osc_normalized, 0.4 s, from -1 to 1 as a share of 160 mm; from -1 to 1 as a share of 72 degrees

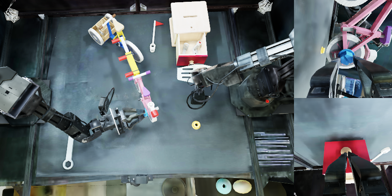R 93 -217 73, 50 -2 -86, 5 100 1, 0. L -91 -11 95, 35 -93 -5, 22 3 98, 23. Camera -290 -27 914, 30 0 -95, -3 -100 -1

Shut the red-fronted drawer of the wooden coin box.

[-0.005, 0.002, -0.035, 0.003, 0.007, 0.009, 1.00, -0.004, 0.003, 0.001, -0.039, 0.111, -0.005, 1.00]
